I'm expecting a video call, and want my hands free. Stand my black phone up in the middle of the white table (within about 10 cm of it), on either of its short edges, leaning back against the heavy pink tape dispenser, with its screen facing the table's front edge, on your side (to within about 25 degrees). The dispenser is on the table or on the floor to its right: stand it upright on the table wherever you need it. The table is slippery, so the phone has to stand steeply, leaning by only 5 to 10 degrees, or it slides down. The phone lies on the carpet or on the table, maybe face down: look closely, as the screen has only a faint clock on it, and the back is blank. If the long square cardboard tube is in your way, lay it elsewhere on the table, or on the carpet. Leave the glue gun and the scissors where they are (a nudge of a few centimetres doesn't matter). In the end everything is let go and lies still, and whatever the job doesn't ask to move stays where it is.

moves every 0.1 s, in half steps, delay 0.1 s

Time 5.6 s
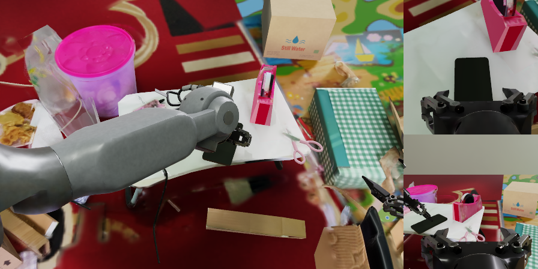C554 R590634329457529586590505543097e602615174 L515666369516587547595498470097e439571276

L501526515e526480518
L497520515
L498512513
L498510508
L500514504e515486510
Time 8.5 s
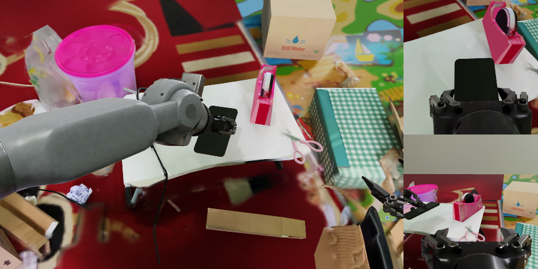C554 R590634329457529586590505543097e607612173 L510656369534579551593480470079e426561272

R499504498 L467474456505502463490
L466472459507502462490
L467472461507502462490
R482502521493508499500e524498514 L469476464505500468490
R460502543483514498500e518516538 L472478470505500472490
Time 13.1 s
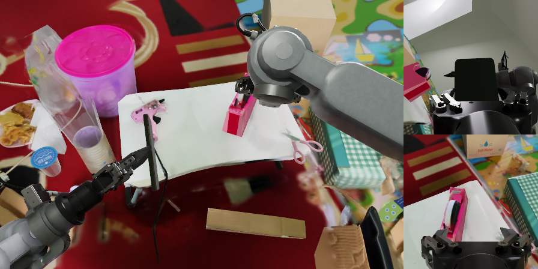C554 R538638379513582555597502474097e602588290 L477626334579475556507413451079e401582228

R448514513499510498500
R466528521499506498500
R471544534500510500500
R476534527500508500500e456478515
R490538528e476478515
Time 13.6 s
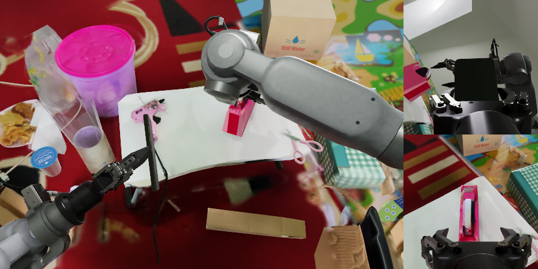C554 R527645385519583553593502464097e587585295 L477626334579475556507413451079e401582228

R509546541
R518552533
R512544526
R506538524
R504536520
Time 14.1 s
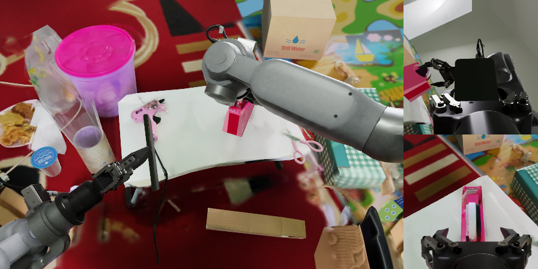C554 R529655394519582553593502463097e582582297 L477626334579475556507413451079e401582228

R504530516
R501524511e489490504
R500518509e489488506
R500510512
R498510508
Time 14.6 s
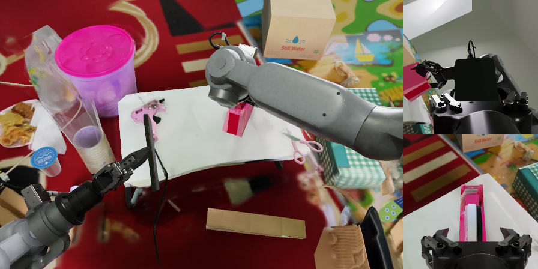C554 R531662397520583553593501463097e579581297 L477626334579475556507413451079e401582228

R497510506
R497510506
R497508506
R496506505
R494504501500500500460
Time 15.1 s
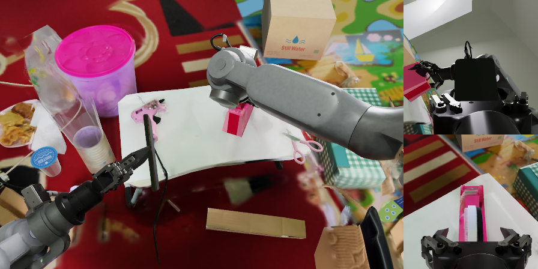C554 R532664399520583553593502463097e577581297 L477626334579475556507413451079e401582228

R493502499500500500460
R493500499500498500460
R496498500501498502460
R497498499500500500460
R500500500500500500460
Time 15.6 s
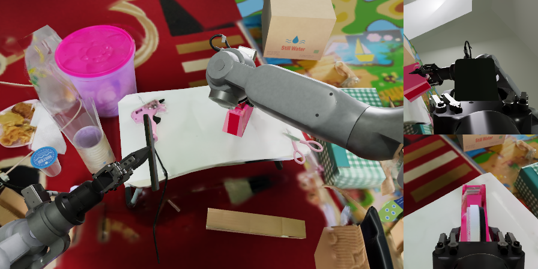C554 R531665399519583553593502463052e577582297 L477626334579475556507413451079e401582228

R500500500500500500460
R500500500500500500460
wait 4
R496474500500496500490
R491448500500494500490
R468446508503482501490
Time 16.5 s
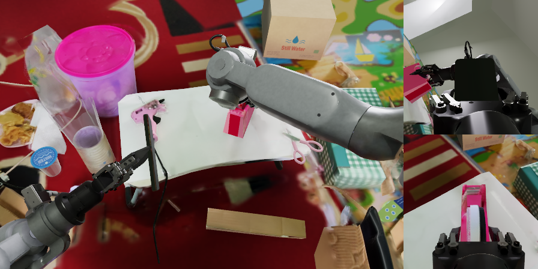C554 R531664398520583552593500464052e578581297 L477626334579475556507413451079e401582228

R445452516505470502490
R433472511504466503490
R431482508503466501490
R433480511504466500490
R431480511504466503490
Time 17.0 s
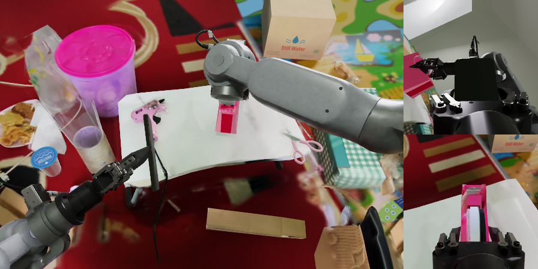C554 R519659399505583555599501489052e580579299 L477626334579475556507413451079e401582228

R451482506504480503490
R458484507503484501490
R456488508503480501490
R452488508503480501490
R470486507503490501490e490474510
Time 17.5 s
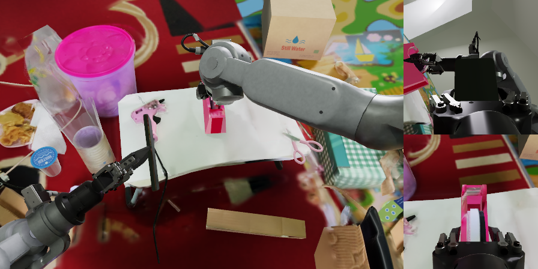C554 R508659399494583555600502509052e578577299 L477626334579475556507413451079e401582228

R477490508503494501490e490474510
R478492510504494500490
R478496505
R476496502503496501490
R472496499502494504490
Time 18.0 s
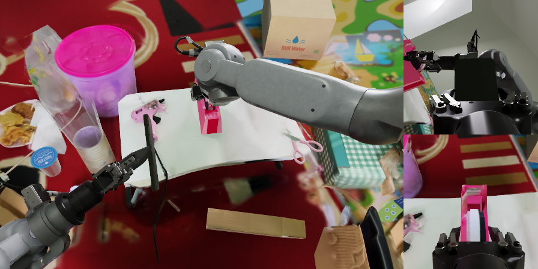C554 R504660399492583555599501514052e576574301 L477626334579475556507413451079e401582228

R472498499
R478500501501496502490e484484504
R479498500e485480506
R485494501
R489490504
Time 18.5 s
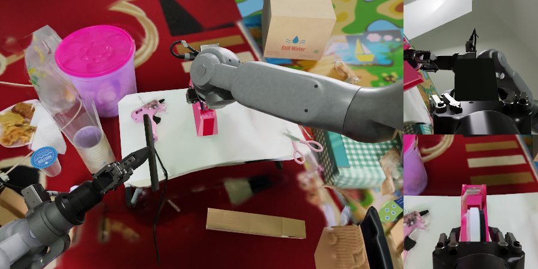C554 R501662399490583555599501516052e574572301 L477626334579475556507413451079e401582228

R489488504
R489488504
R489488504
R491490505
R496492505
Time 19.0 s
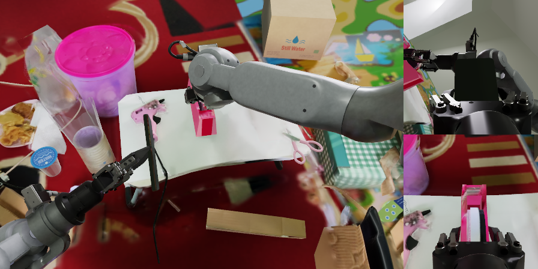C554 R500661399489583555599502517052e573572301 L477626334579475556507413451079e401582228

R499494503
hold
hold
hold
hold
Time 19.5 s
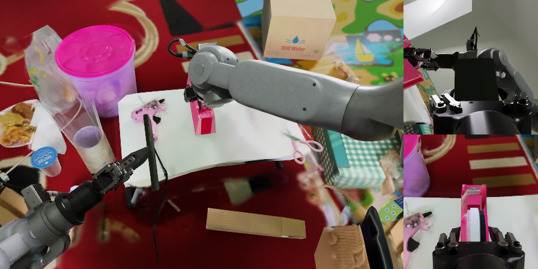C554 R500660399489583555599502517052e573572301 L477626334579475556507413451079e401582228

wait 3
R501506502
R501512502
R501516502
R500520500
R500522500
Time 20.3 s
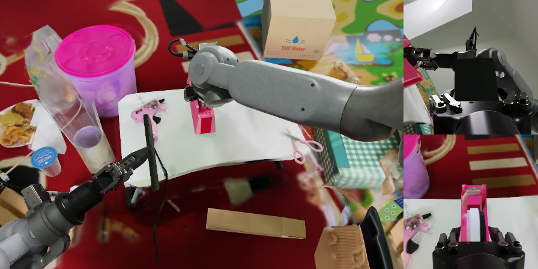C554 R500661400489582556599502517052e572572301 L477626334579475556507413451079e401582228

R499520498
R500520496
R499516494
R501514493e496494502
R501512493499498498540e496494502
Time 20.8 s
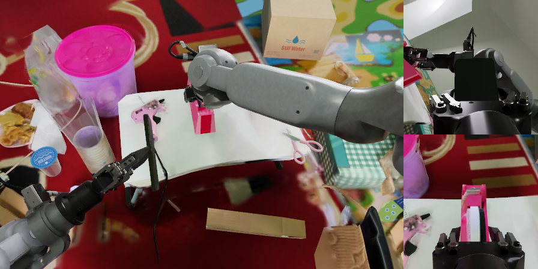C554 R500663401489582556599502516052e571572301 L477626334579475556507413451079e401582228

R501510493499498498540
R499510494499500498540
R500518488496500497521
R501516490497500499507
R503510494
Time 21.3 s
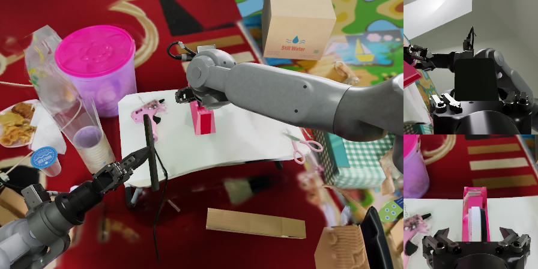C554 R499663401489582556599502517095e570571301 L477626334579475556507413451079e401582228

R503506496
R504502498
hold
hold
hold
hold
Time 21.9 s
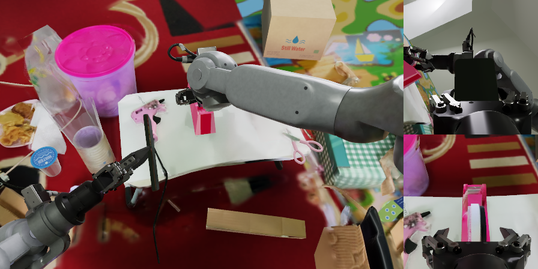C554 R499664400489582556599502517096e572571301 L477626334579475556507413451079e401582228

hold
R505462479
R508424457
R501400452
R500404450
R497430449497488511500
R495448453494480519500
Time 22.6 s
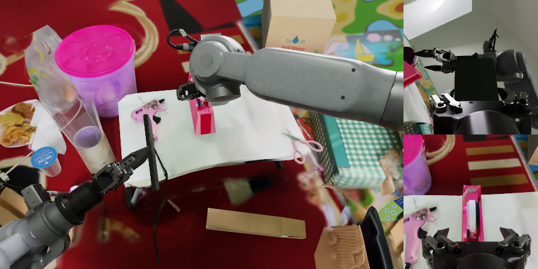C554 R501647388488583555598503518096e586566303 L477626334579475556507413451079e401582228

R505466459492480523500
R502472458491478525500
R502478458489478526500
R504482457489478526500
R505484459489478526500e566476482
